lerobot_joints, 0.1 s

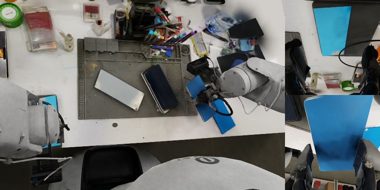R joints -1 -30 -22 -111 -3 30 62, 320 -257 87, -1 0 -100, 42 -91 0, 69. L joints -44 -59 85 -135 106 -22 -7, 210 272 124, 0 0 -100, -9 100 0, 89. Camera 154 199 856, 22 -28 -93, -6 -96 28
{"right_j1.pos": -1.1, "right_j2.pos": -30.4, "right_j3.pos": -21.8, "right_j4.pos": -110.5, "right_j5.pos": -3.2, "right_j6.pos": 29.7, "right_j7.pos": 62.4, "right_grip.pos": 58, "left_j1.pos": -43.5, "left_j2.pos": -59.2, "left_j3.pos": 85.0, "left_j4.pos": -134.9, "left_j5.pos": 105.7, "left_j6.pos": -22.0, "left_j7.pos": -7.1, "left_grip.pos": 74}

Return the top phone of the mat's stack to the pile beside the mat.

{"right_j1.pos": -0.3, "right_j2.pos": -24.8, "right_j3.pos": -23.0, "right_j4.pos": -112.4, "right_j5.pos": -5.0, "right_j6.pos": 26.1, "right_j7.pos": 62.2, "right_grip.pos": 44, "left_j1.pos": -43.5, "left_j2.pos": -59.2, "left_j3.pos": 85.0, "left_j4.pos": -134.9, "left_j5.pos": 105.7, "left_j6.pos": -22.0, "left_j7.pos": -7.1, "left_grip.pos": 75}
